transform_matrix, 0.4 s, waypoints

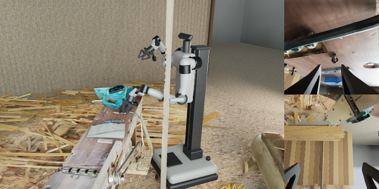R 282 -252 372, 80 0 -60, -1 100 -2, 89. L 522 74 33, 47 21 -86, -57 82 -11, 30. Camera 982 1775 818, -31 -89 -34, -94 33 0
right matrix: -0.604 -0.008 0.797 0.282 -0.018 1.000 -0.003 -0.252 -0.797 -0.016 -0.604 0.372; gripper: 0.089
left matrix: -0.679 -0.567 0.466 0.522 -0.538 0.816 0.211 0.074 -0.500 -0.107 -0.860 0.033; gripper: 0.030

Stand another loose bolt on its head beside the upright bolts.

left matrix: -0.690 -0.558 0.460 0.521 -0.520 0.825 0.221 0.076 -0.503 -0.086 -0.860 0.030; gripper: 0.029
